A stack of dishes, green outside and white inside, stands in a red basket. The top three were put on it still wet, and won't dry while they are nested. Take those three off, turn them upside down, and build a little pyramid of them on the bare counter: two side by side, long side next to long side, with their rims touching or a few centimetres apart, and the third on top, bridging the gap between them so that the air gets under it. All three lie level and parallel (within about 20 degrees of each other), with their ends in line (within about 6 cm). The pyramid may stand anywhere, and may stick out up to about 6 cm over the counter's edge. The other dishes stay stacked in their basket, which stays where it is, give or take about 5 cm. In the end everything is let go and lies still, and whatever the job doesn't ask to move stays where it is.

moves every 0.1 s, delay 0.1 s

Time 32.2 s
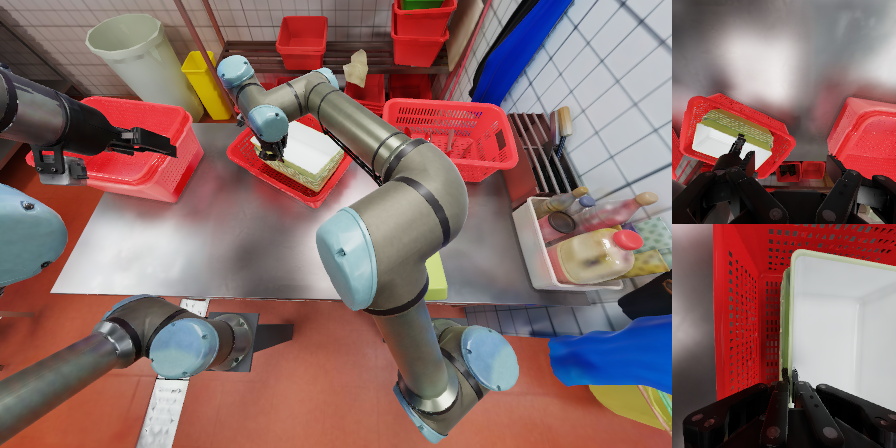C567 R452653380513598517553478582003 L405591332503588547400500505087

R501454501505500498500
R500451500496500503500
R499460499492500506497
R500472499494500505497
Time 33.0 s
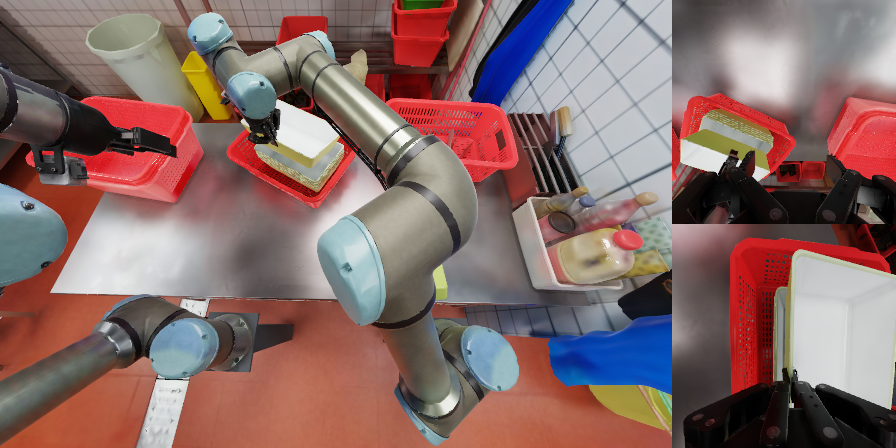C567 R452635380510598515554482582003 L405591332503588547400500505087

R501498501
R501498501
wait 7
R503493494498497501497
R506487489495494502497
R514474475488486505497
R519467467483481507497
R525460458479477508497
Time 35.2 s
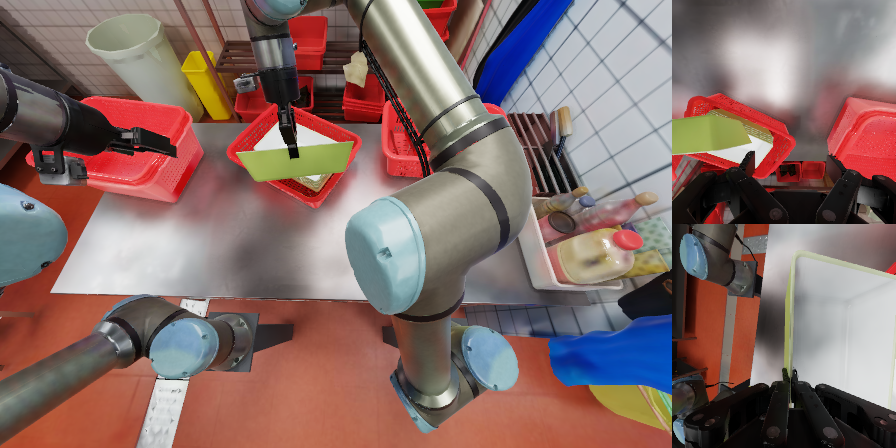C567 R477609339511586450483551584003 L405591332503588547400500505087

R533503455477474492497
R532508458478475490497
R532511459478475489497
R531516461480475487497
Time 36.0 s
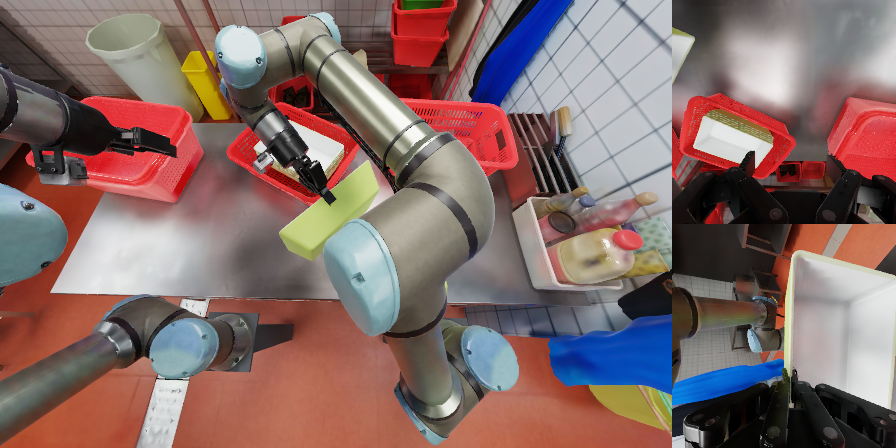C567 R500617310568542440469591529003 L405591332503588547400500505087

R525527473486474481497
R522530478488475479497
R519533480489475478497
R516535485492475477497
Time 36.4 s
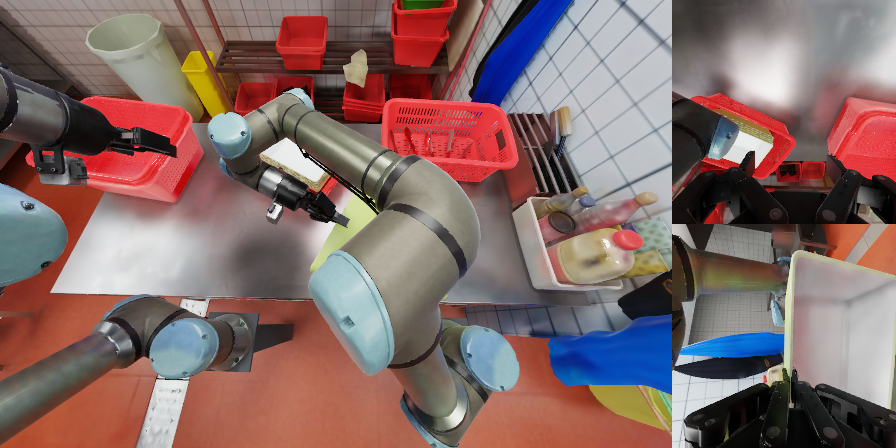C567 R508627301591514461488599506003 L405591332503588547400500505087

R514536487493474477497
R510537492495475477497
R507538494496476476497
R502533497498481481497
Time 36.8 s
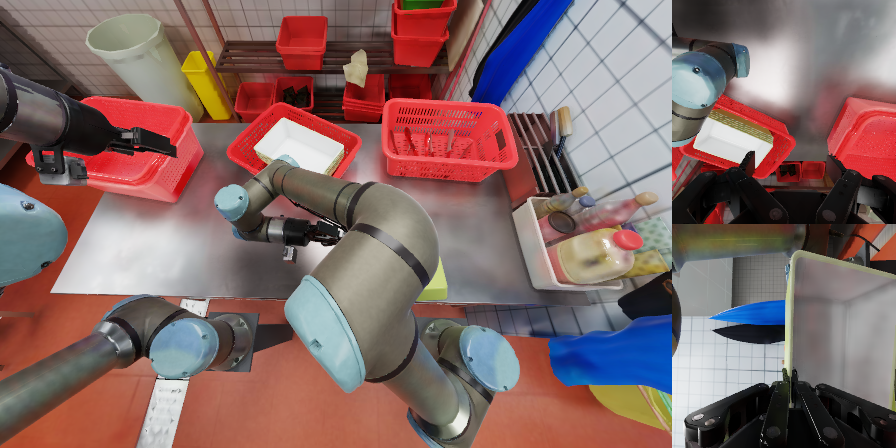C567 R512640298598485491515599499003 L405591332503588547400500505087

R500528498499486486497
R495519499499493493497
R492514498499497496497
R486510499499499501497
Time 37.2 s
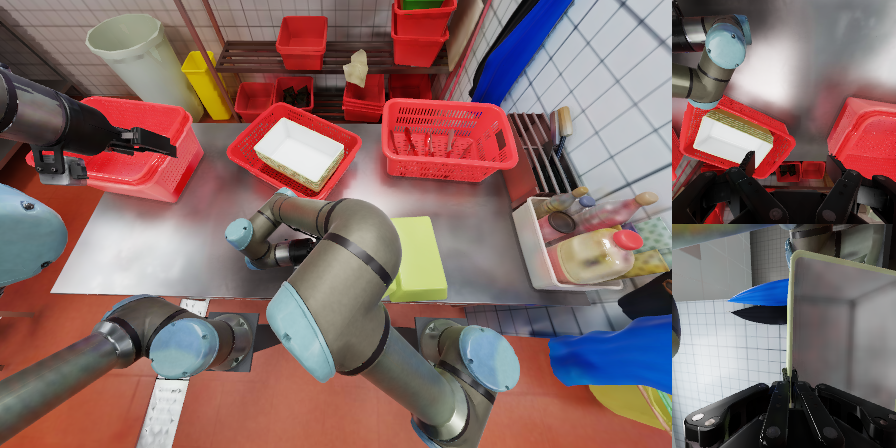C567 R511648297596473504527596501003 L405591332503588547400500505087

R484510498500500503497
R480514498500500506497
R477517498499500508497
R476522498499500510497
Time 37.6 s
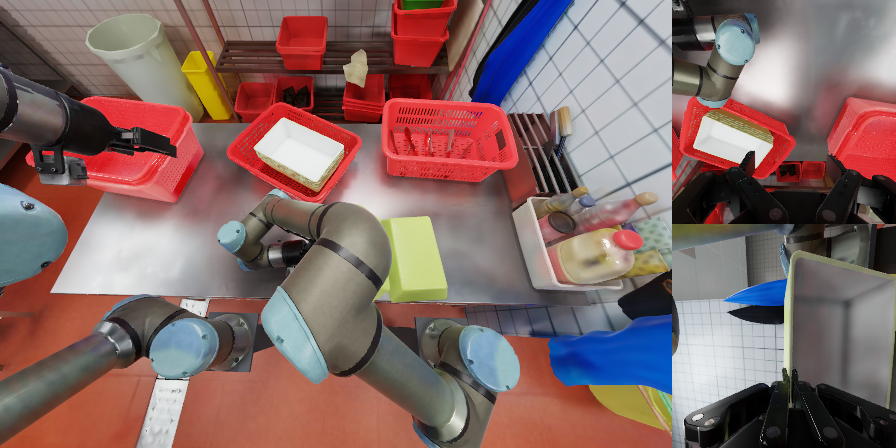C567 R504652297598479504521598501005 L405591332503588547400500505087

R477524498499500511495
R482528498499500511492
R486530499499500511490
R491529499499500511488
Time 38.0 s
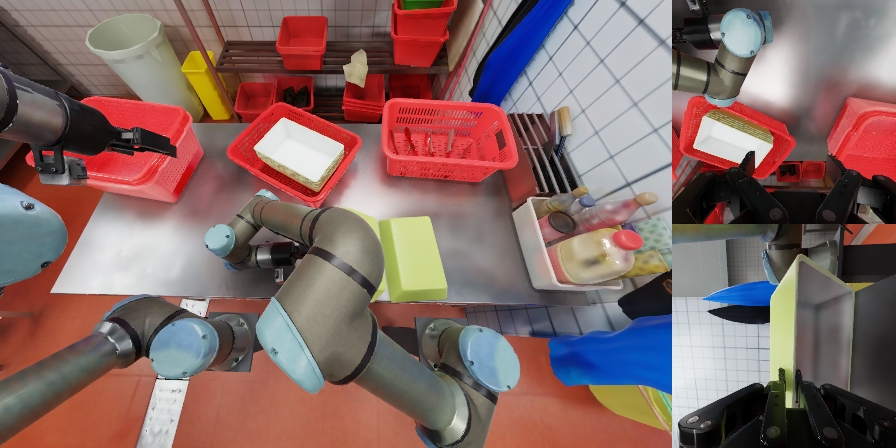C567 R497661297600494504506600500014 L405591332503588547400500505087

R494527499499500510486
R496522498499499508540
R497518499500500507540
R499512499500500506540
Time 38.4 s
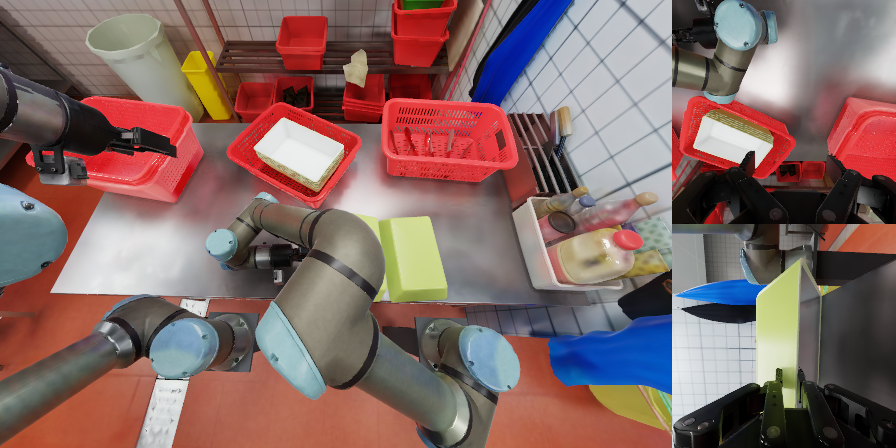C567 R495669297600505504495600500024 L405591332503588547400500505087

R501508499500500505540
R504504499499500505540
R505503499499500505538
R506503500499500508525
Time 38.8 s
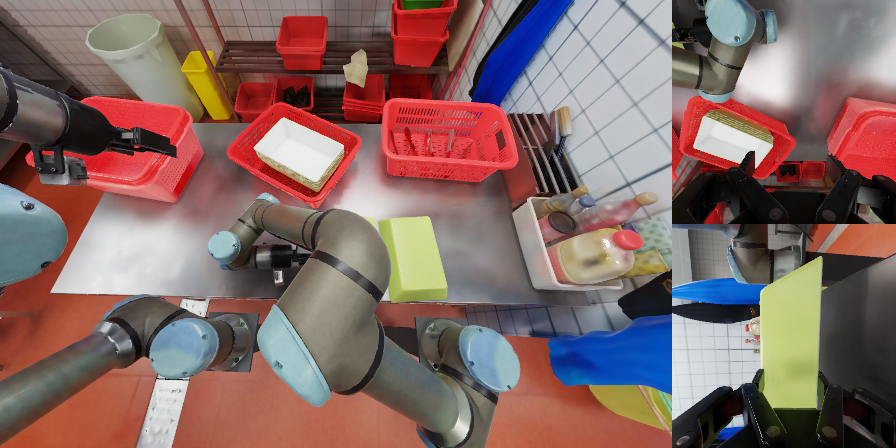C567 R496671297599512504488599499075 L405591332503588547400500505087

R507505500499500511512
R507510500499500515500
R507513499499500518500
R502513499499500516500
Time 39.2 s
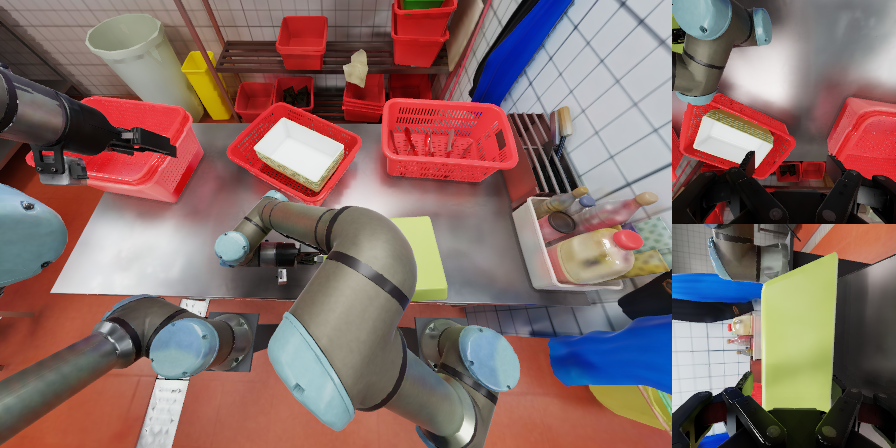C567 R498675297595529504471596499087 L405591332503588547400500505087

R498509499499500513500
R491506499499500506500
R488503498
R486501499
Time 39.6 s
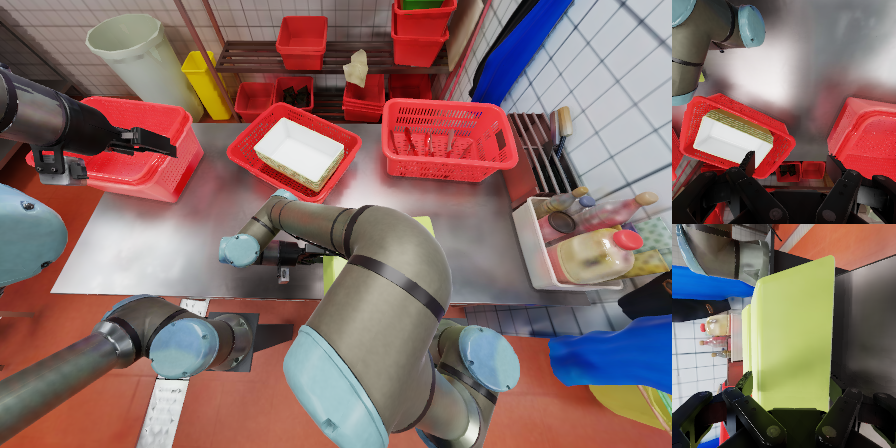C567 R496677297591540504460591499087 L405591332503588547400500505087

R487502498
R492502498
R496502498
R499501498
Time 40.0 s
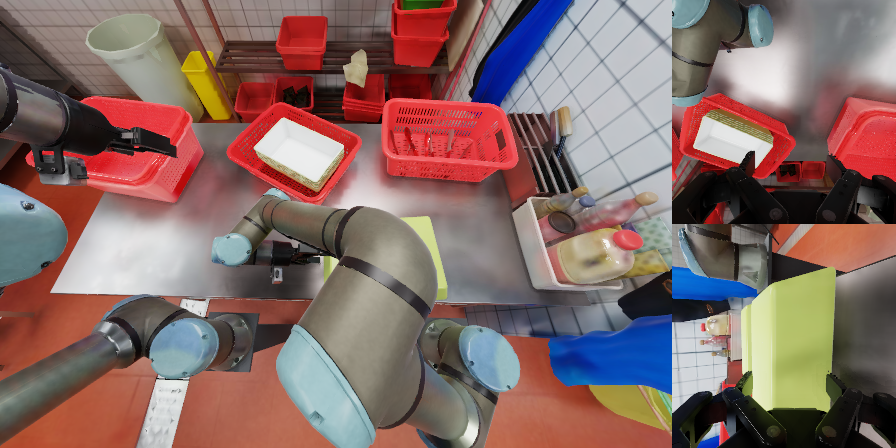C567 R492677297591541504459591499087 L405591332503588547400500505087

R500501499
R500502499
R501502499
R500502499
R500502499
R500502499
R501502499
R501502499
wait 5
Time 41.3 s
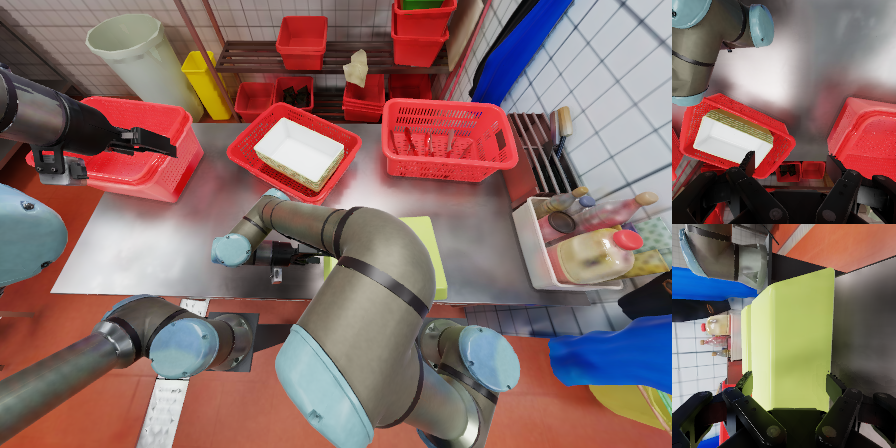C567 R492677297592540503460592498087 L405591332503588547400500505087

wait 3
R499493500
R498486500
R495473502503504502500
R493464504505508504500
R493462510511517507500
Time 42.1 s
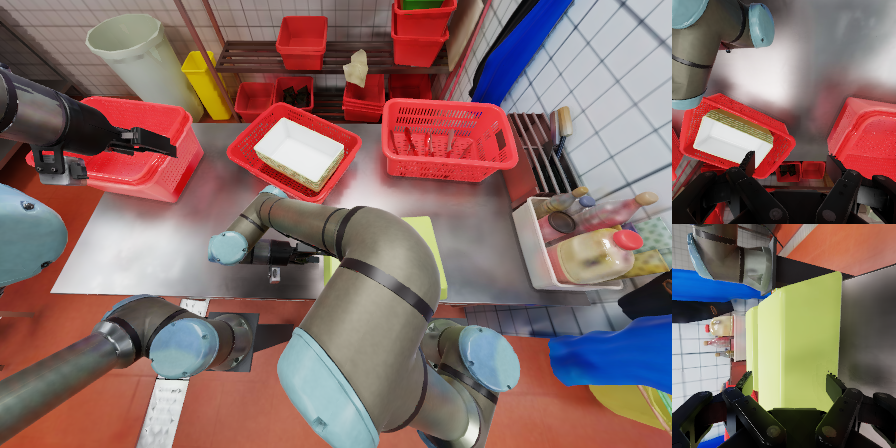C567 R491672296591540502460591500087 L405591332503588547400500505087

R494466515514523509500
R495470522518529511460
R496472526518530511460
R497474531519531511460
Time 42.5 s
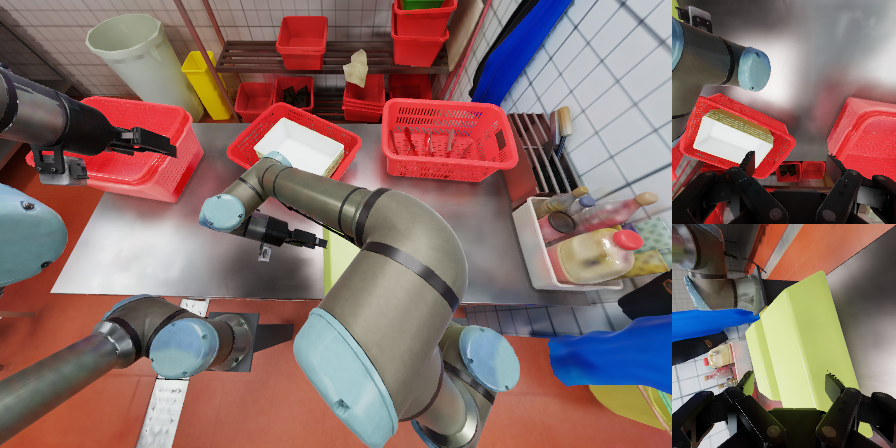C567 R489659303583553482455583534069 L405591332503588547400500505087

R497475533519531511465
R495477538519532512481
R494478541519532512489
R491479547519531512500
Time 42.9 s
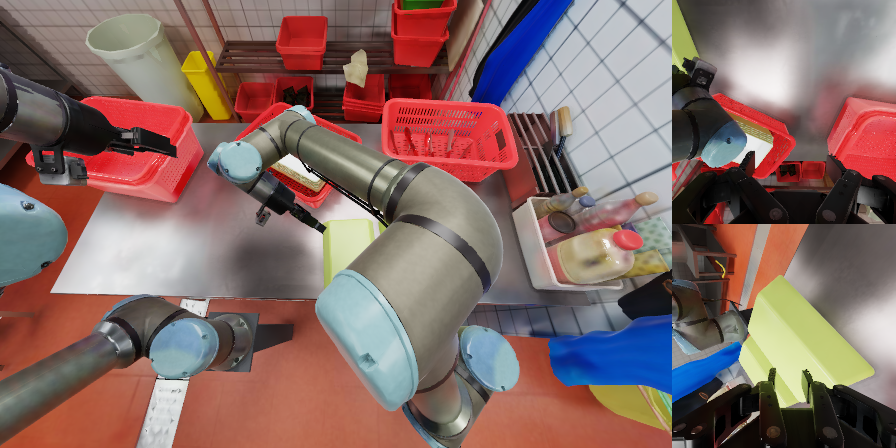C567 R488651316564569466465565568034 L405591332503588547400500505087

R488480549519531511500
R481483554519531511500
R476485556519532511500
R467488560519531511500
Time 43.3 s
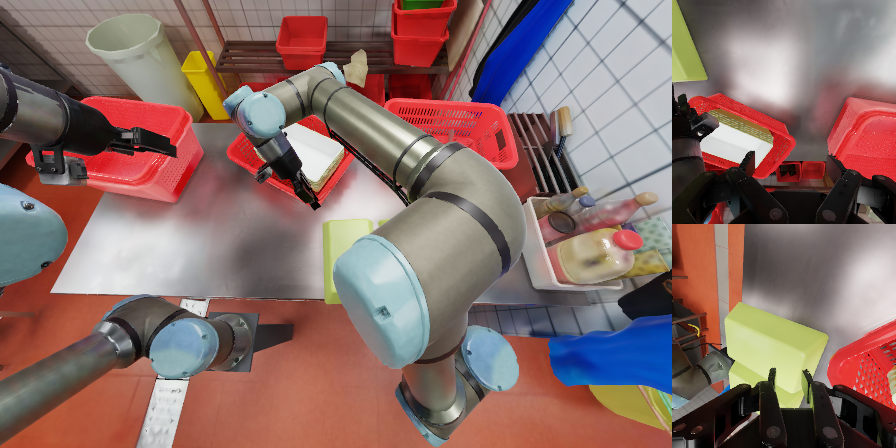C567 R482645334540584464490543590034 L405591332503588547400500505087

R462492562519531511500
R455496565519531511500
R452499565519531511500
R450505564518531511500
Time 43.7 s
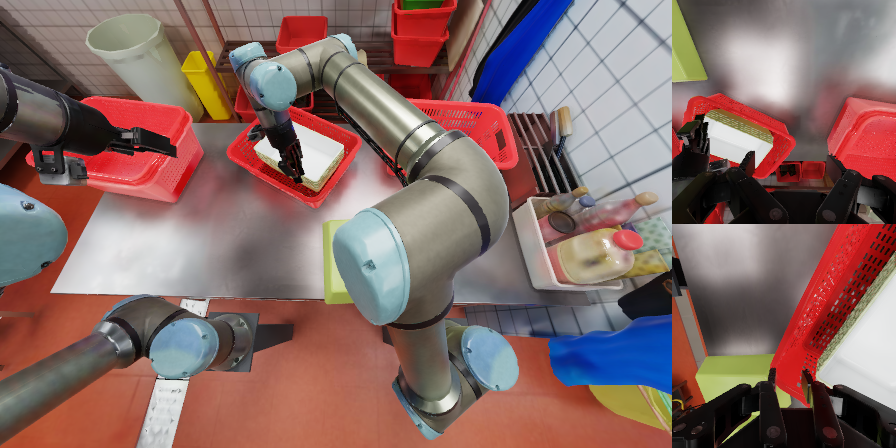C567 R467644357516596475523521595034 L405591332503588547400500505087

R452510562518530511500
R463513551515525509500
R473512539512519507500
R487507521506511504500
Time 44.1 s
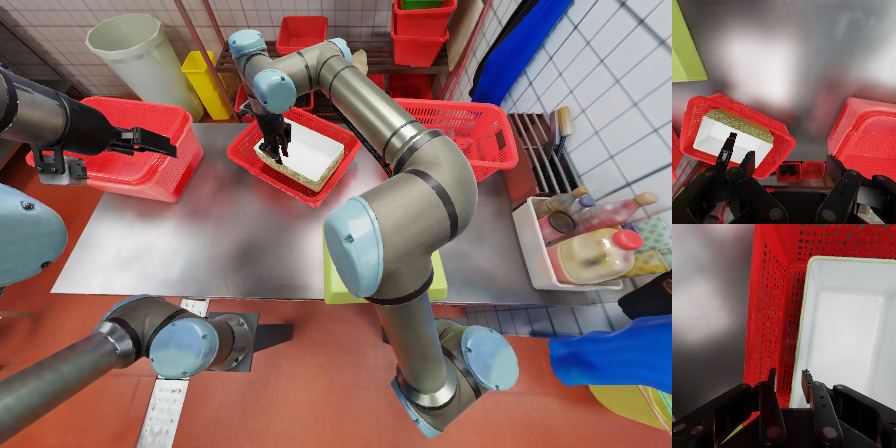C567 R453648376499600492551507586034 L405591332503588547400500505087

R495504510503505502500
R500501502
R501500502
R501498502
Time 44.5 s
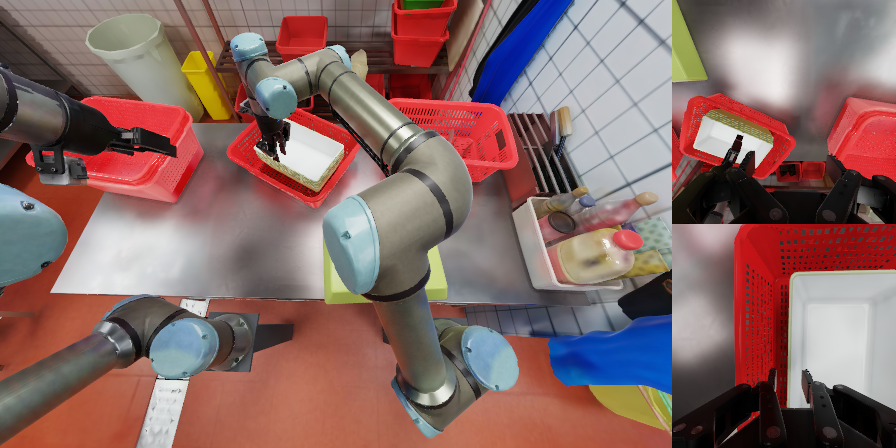C567 R452649378497600495554506584034 L405591332503588547400500505087

R501498501
R500498501
R500498501
R500498501
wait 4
R499511502
R499523504
R500534503
R501537501
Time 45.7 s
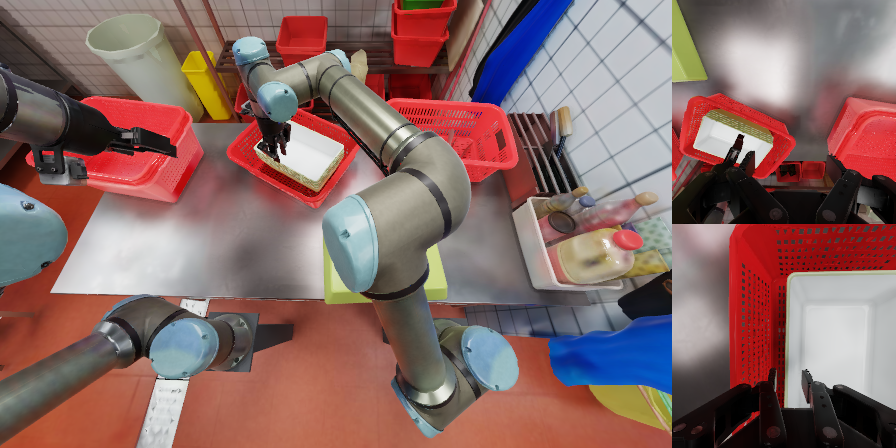C567 R452654380497600496554505584034 L405591332503588547400500505087

R501532499
R500528499
R500518499
R500513499
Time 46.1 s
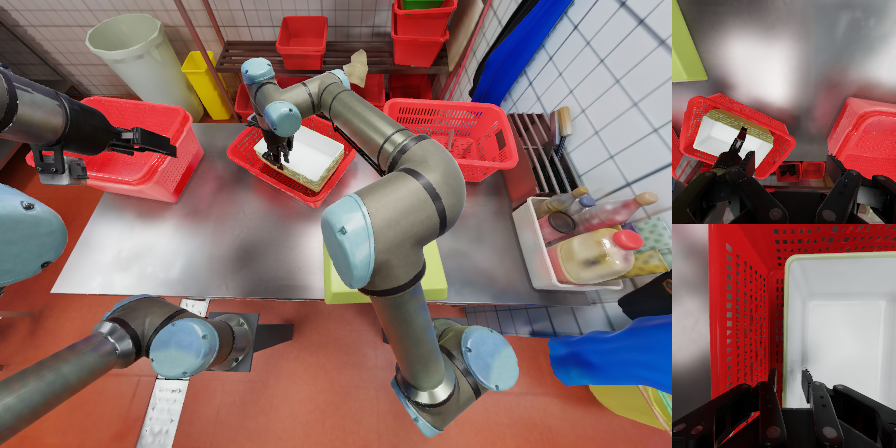C567 R452663380497600495554505584034 L405591332503588547400500505087

R500505499499500499466
R500504499499500499466
R500502499499500500468
R499502499499500500485
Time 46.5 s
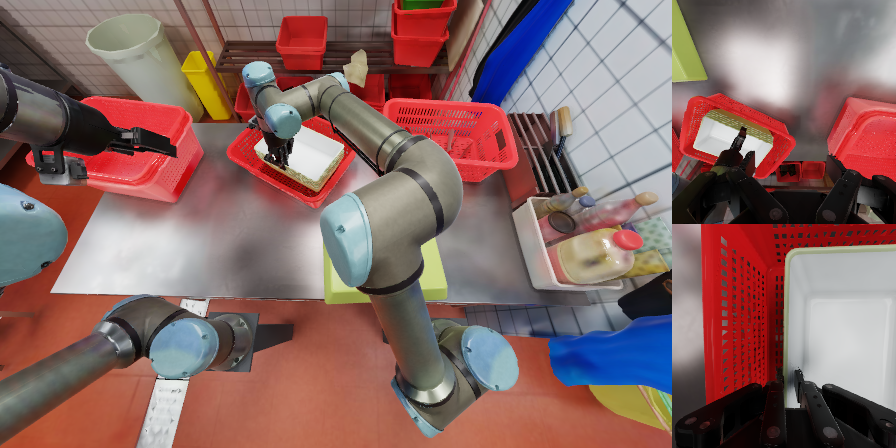C567 R452664380498600495554506584012 L405591332503588547400500505087

R499502499499500500488
R500502499500500500488
R500503499500500500488
R500503499
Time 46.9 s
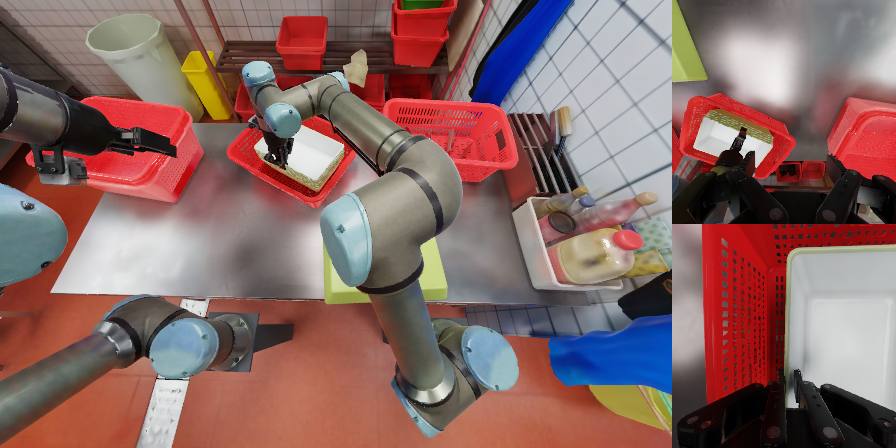C567 R452664380497600495554506584012 L405591332503588547400500505087

R500502499
R500503499
R500503499
R500503499
R500503499
R500502499
R500502499
R499496499
R499491499
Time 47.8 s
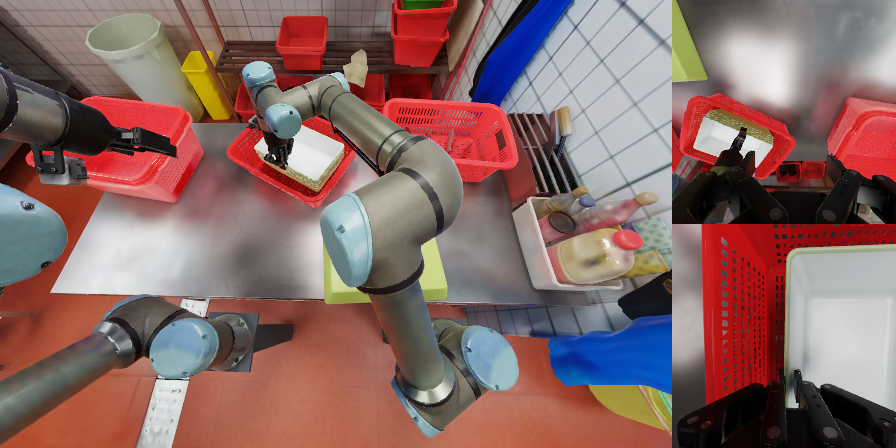C567 R452664380497600495554506584012 L405591332503588547400500505087

R499486499501500499490
R499486499503500498490
R500482501514500491490
R500479502524500486490
